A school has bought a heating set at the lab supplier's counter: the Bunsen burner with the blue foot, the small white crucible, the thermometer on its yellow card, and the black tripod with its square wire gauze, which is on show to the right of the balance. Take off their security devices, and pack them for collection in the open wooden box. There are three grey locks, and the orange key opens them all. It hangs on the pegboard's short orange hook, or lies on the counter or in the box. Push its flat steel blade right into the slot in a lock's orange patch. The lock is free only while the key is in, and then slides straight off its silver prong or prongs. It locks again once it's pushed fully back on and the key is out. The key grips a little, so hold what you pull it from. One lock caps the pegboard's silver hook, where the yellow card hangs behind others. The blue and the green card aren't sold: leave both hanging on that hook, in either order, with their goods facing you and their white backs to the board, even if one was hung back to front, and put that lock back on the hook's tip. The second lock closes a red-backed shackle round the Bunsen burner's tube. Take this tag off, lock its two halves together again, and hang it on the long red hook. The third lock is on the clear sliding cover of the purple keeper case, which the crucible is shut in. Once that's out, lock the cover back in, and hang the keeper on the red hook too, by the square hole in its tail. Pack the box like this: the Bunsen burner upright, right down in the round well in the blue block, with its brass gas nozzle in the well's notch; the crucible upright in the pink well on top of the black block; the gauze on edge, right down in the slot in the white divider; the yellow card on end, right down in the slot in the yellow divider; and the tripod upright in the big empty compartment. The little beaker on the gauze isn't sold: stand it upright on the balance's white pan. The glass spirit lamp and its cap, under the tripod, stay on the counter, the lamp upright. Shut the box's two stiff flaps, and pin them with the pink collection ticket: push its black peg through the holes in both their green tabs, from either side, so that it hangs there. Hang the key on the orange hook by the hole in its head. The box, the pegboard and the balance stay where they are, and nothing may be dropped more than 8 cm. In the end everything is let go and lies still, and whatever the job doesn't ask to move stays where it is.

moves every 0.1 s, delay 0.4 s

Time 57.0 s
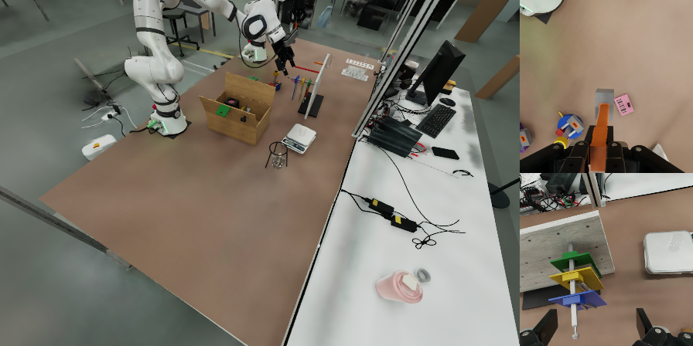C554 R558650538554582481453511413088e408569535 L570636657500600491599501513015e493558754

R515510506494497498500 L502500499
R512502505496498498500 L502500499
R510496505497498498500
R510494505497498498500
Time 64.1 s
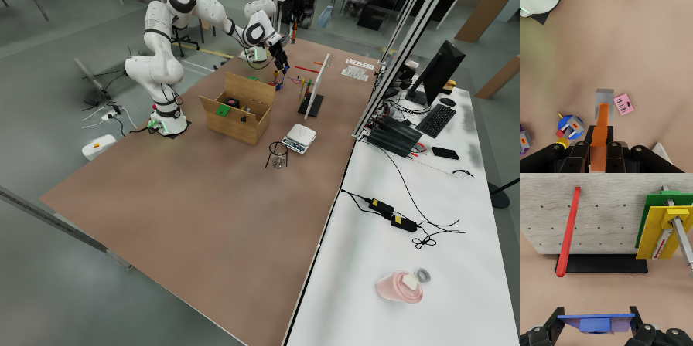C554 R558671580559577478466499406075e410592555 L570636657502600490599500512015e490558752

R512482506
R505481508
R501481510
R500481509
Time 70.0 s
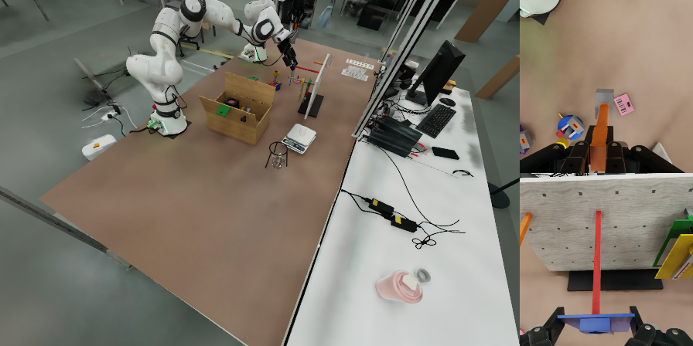C554 R571667584560576476463499407075e421600555 L570636657502600490599500512015e490558752

R506501499
R505500499
R503500500
hold
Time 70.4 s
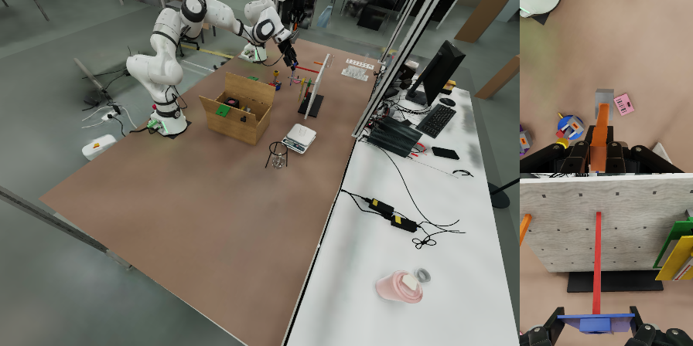C554 R571667584560576475463499407075e422601554 L570636657502600490599500512015e490558752

hold
hold
R504500499
R508500498
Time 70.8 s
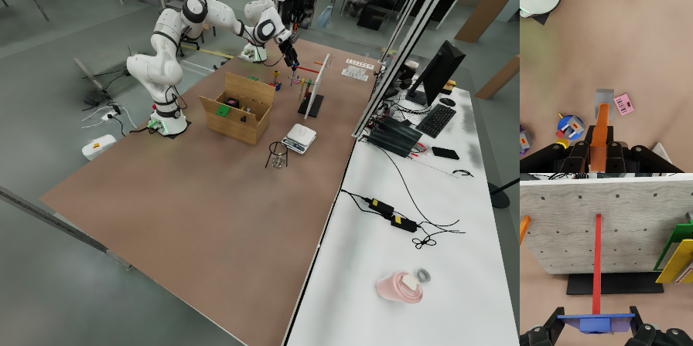C554 R573667583560576475463499407075e423601554 L570636657502600490599500512015e490558752

R512500496
R515500495
R516500494
R517500494
R517500495
R517499496
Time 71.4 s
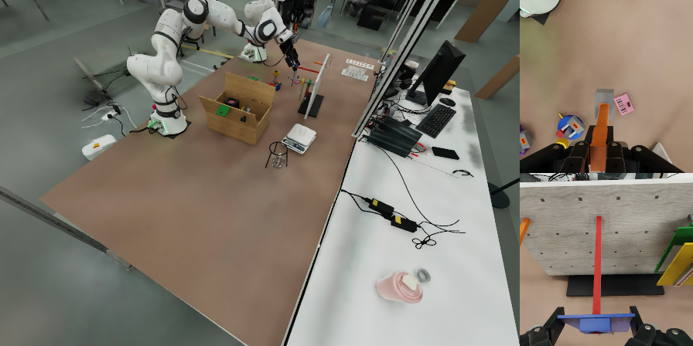C554 R574667583560576475464499407075e425602553 L570636657502600490599500512015e490558752

R515500496
R514501497
R510501499
R506501500
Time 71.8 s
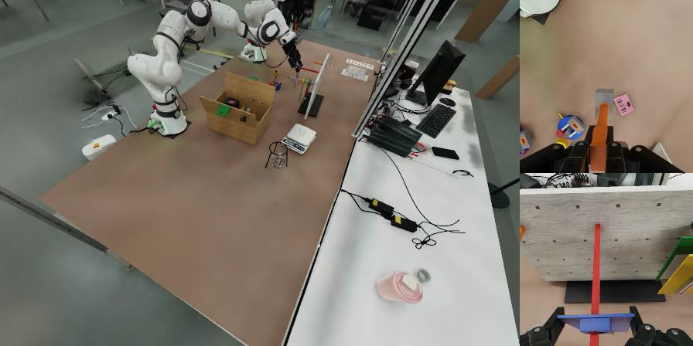C554 R579667581560576475463498407075e429604552 L570636657502600490599500512015e490558752

R503501502
R501501502
R500501503
R500501503
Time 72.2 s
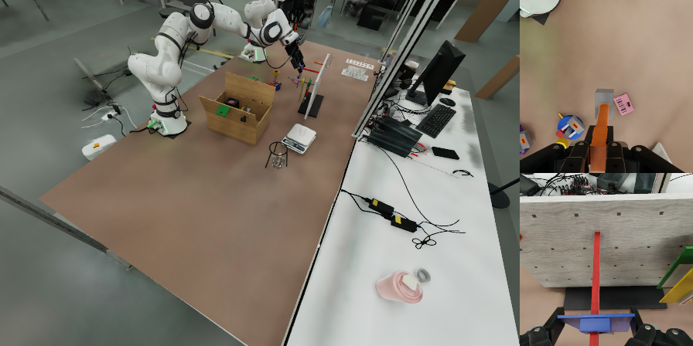C554 R582667579560576475463498407075e432605551 L570636657502600490599500512015e490558752

R500501503
R500500502
hold
hold
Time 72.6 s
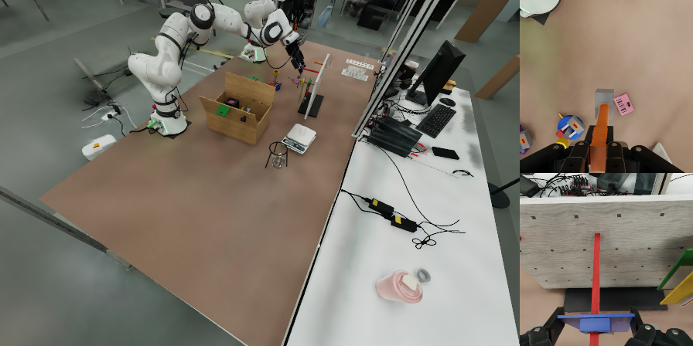C554 R583667579560576475463498407075e433606550 L570636657502600490599500512015e490558752

hold
hold
R500500499500500500514
R500500499500500500513
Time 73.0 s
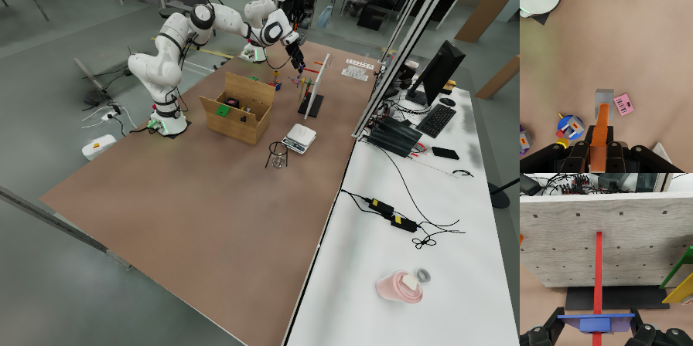C554 R583667580560577476464499407075e433606550 L570636657502600490599500512015e490558752

R500500499500500500513
R500500499500500500507
hold
R499500500
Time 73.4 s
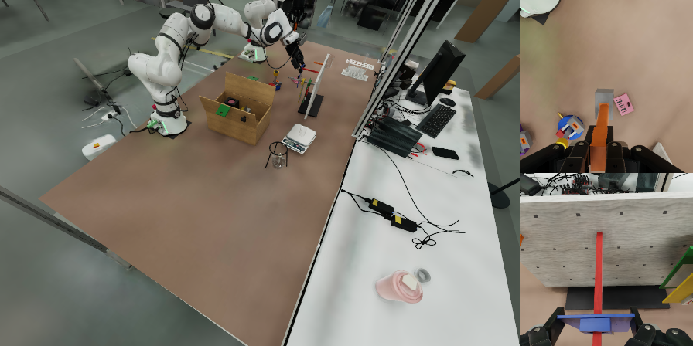C554 R583667580560577476464499407078e433606550 L570636657502600490599500512015e490558752

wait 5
R499489500
R499479500
R499469498
R497464497501501502500
R494468487502501505500
R492474478503500508500
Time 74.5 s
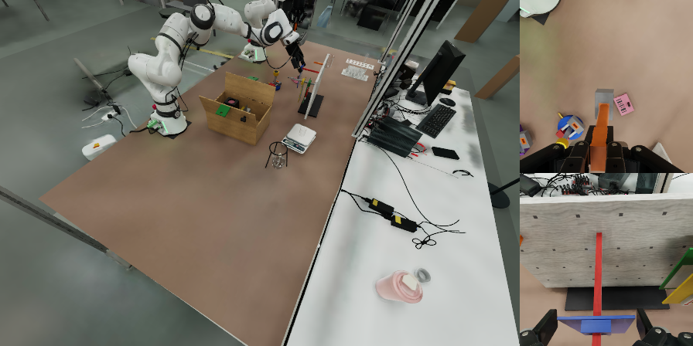C554 R583667579560576476464499407088e433606550 L570636657502600490599500512015e490558752

R491482457506500515500
R490488438509500521500
R488494428512500527500
R486497427515499530500
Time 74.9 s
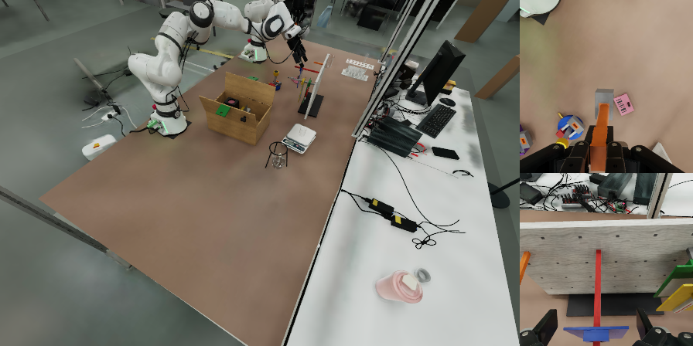C554 R584658578560576476463499407088e433603549 L570636657502600490599500512015e490558752

R486497440515499528500
R488495453513498524500
R491496471510498518500
R493498483507499513500
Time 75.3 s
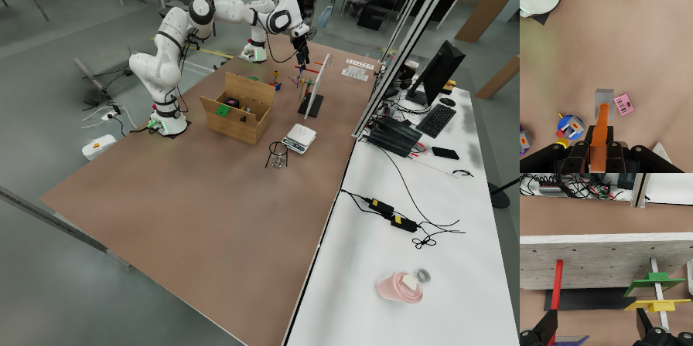C554 R583655559543588479462496407088e438596541 L570636657502600490599500512015e490558752

R496506495505499508500
R498513502502499504500
R499518505
R500522505
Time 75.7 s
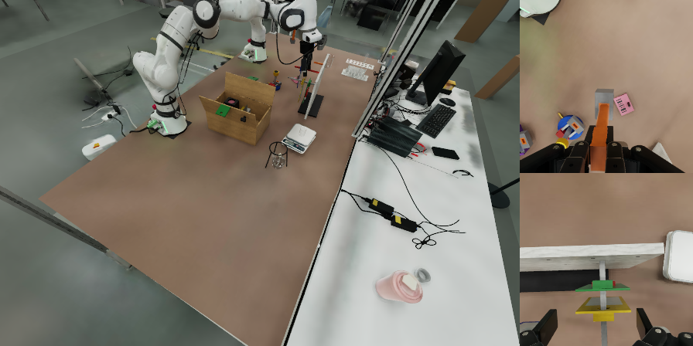C554 R580654541520597490463498407088e447592528 L570636657502600490599500512015e490558752

R501517504
R502510502
R502504502
R502501502
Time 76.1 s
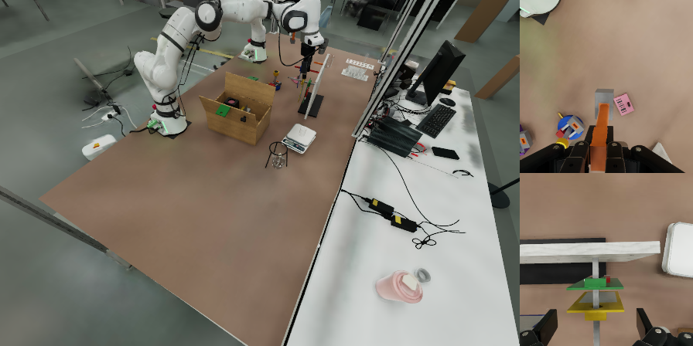C554 R579657540515599493464499407088e449593525 L570636657502600490599500512015e490558752

R502500502
R501501502
hold
hold
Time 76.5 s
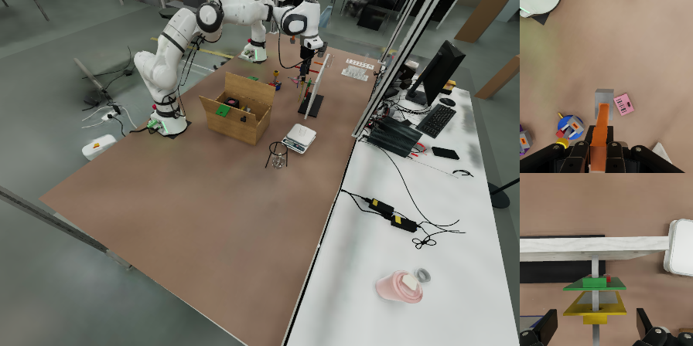C554 R578660540514599493465498407088e450595526 L570636657502600490599500512015e490558752

hold
hold
R498499500
R498498500
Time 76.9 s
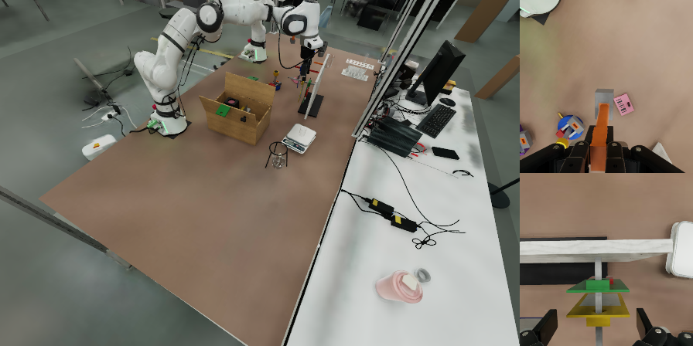C554 R579660541515599493465499406088e450595526 L570636657502600490599500512015e490558752

R499498500
R499498499
R499505499
R499512499
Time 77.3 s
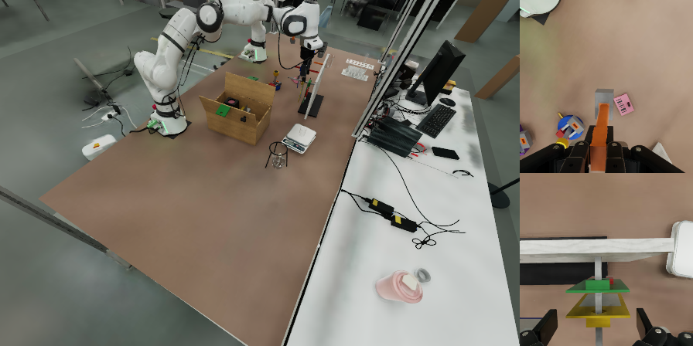C554 R579661541515599493465499406088e449595526 L570636657502600490599500512015e490558752

R499518499
R500522500
R500521500
R501520500
R502514500
R503510500
R504506501
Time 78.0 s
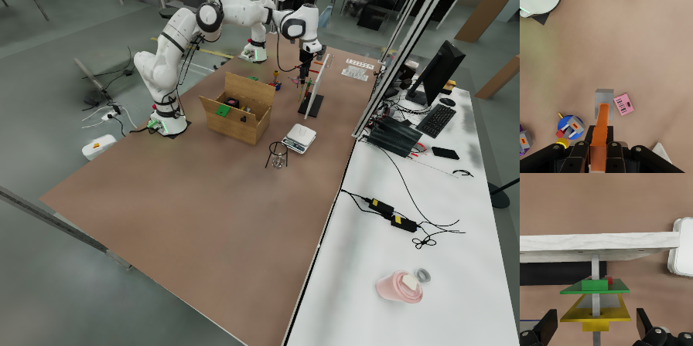C554 R579665540515599493464499407088e449595527 L570636657502600490599500512015e490558752

R505504501
R505504501500500499460
R505504501500500499460
R504504501500500499460
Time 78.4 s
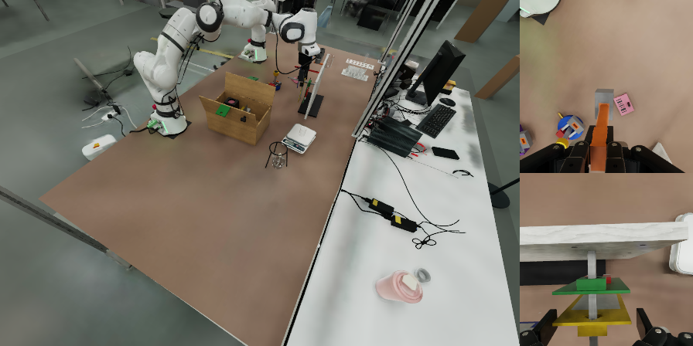C554 R578668540515599493463499407088e448595528 L570636657502600490599500512015e490558752

R503504498499500500460
R503503497499500500460
R503503497499500500460
R503503497
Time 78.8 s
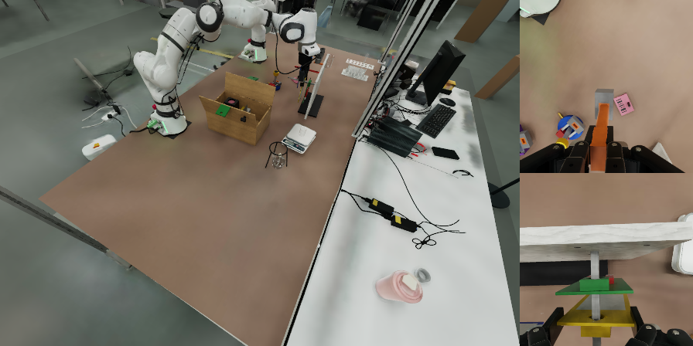C554 R578668541515599494463500407076e448595528 L570636657502600490599500512015e490558752

R503503497
R502503497
R501503498
R497502499
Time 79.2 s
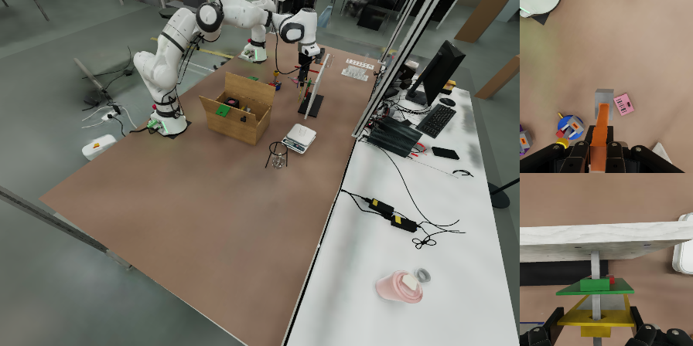C554 R578668541516599494463500407076e448595528 L570636657502600490599500512015e490558752

R493500501
R488500503
R483500505
R483501505
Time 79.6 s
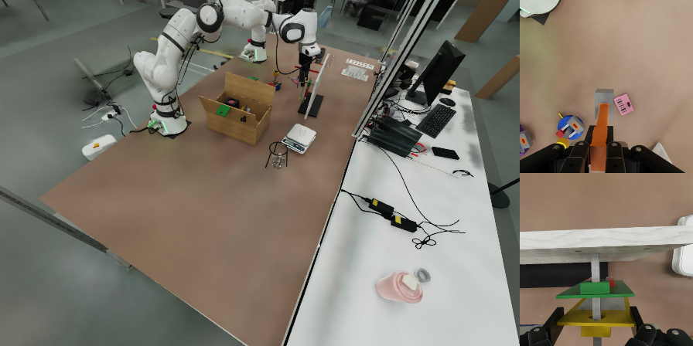C554 R579668541516598494463500407076e449596528 L570636657502600490599500512015e490558752

R484501505
R485501505
R485501505503500502490
R485501505503500502490
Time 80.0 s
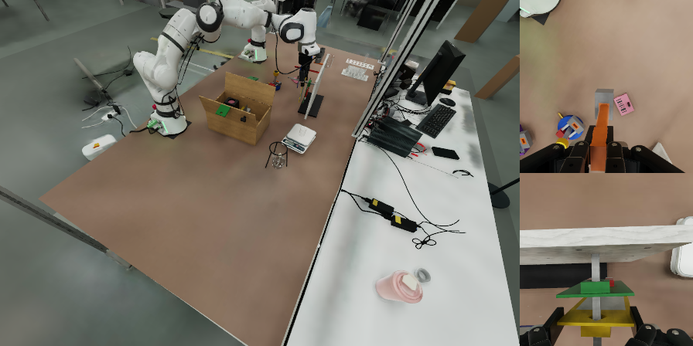C554 R579668541517598492463498407076e448596529 L570636657502600490599500512015e490558752

R485501505503500502490
R486501504503500503490
R488501504502500502490
R491501502
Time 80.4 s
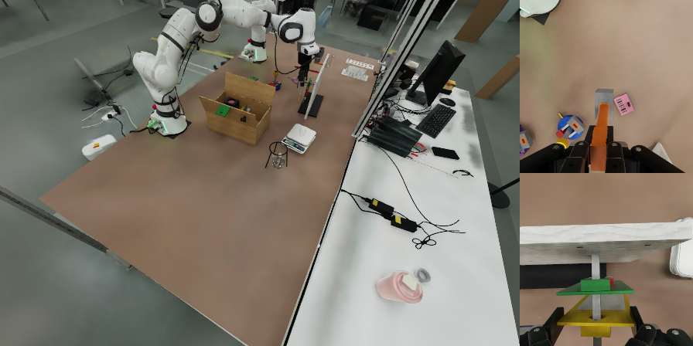C554 R579668541518598491463498407076e447595530 L570636657502600490599500512015e490558752

R492501502
R495501501
R498500499
hold
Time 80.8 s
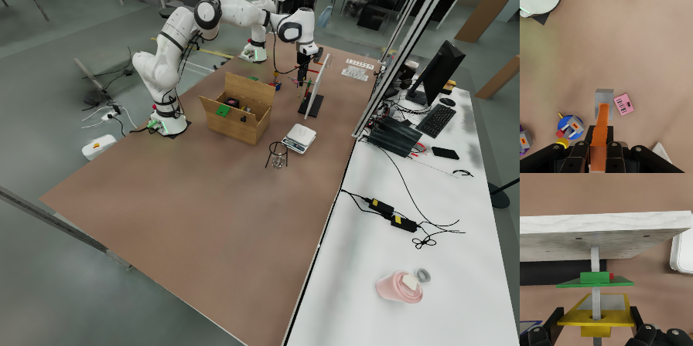C554 R577668542517598492463499407076e446594531 L570636657502600490599500512015e490558752

R501500498
R502500498
R502500498
R502500498
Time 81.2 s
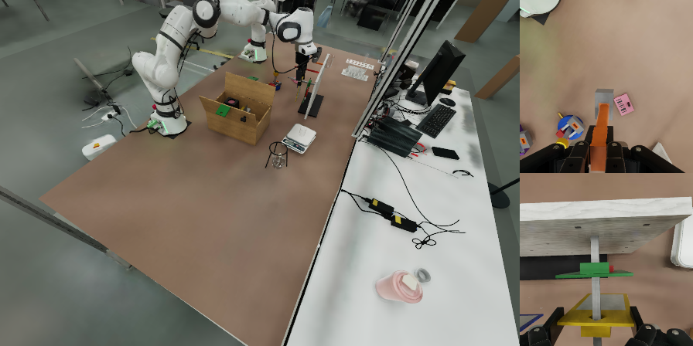C554 R575668543516599493463500407076e445592531 L570636657502600490599500512015e490558752

R502500498
R502500498
R502500498
R502500498
R497500500
R492500502
R487500504
R482500506
R477500508
R474500509
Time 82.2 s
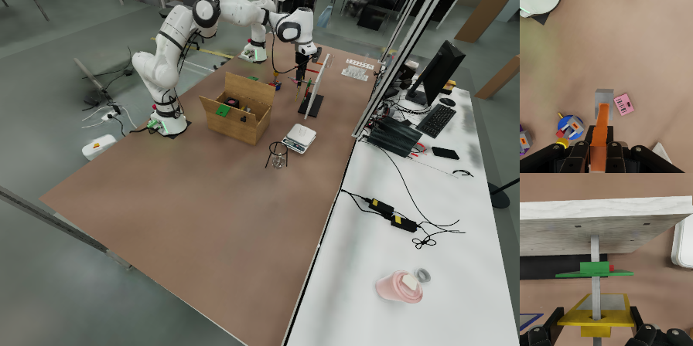C554 R574668543516598493463500407076e444592531 L570636657502600490599500512015e490558752

R474500509
R474500509
R474500509
R475500509
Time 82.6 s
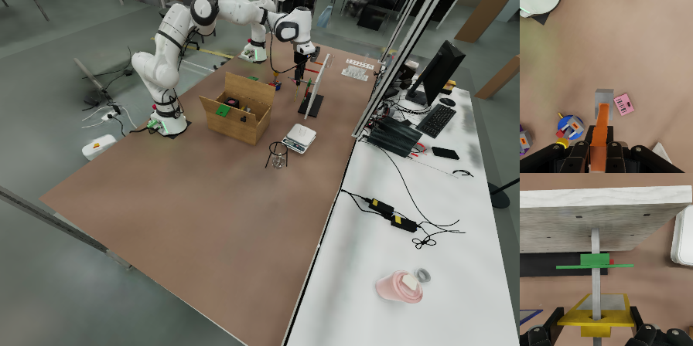C554 R572668544516598493464499407076e442590532 L570636657502600490599500512015e490558752

R475500509
R475500509
R475500509
R474500509
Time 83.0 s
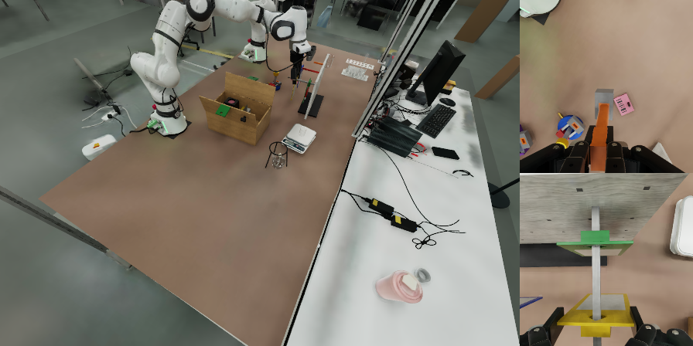C554 R567668546516598492464499407076e437587534 L570636657502600490599500512015e490558752

R474500509
R475500509
R472500509501503500490
R468500511502503501490
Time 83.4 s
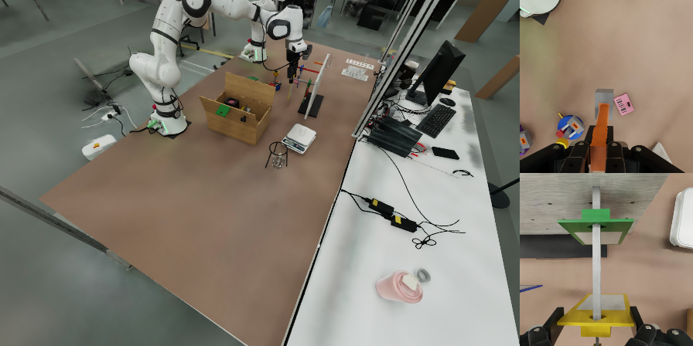C554 R562668548516598492465498406076e433584536 L570636657502600490599500512015e490558752

R468494508502503501490
R470487504502504501490
R472465492501504499490
R474444482501504498490
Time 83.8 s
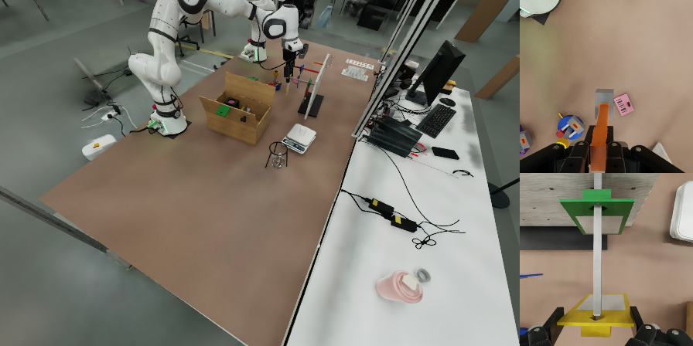C554 R557668550516598492466498406076e428581537 L570636657502600490599500512015e490558752

R468424475502504498490
R460412472503505500490
R456410471504505501490
R454413472505505501490
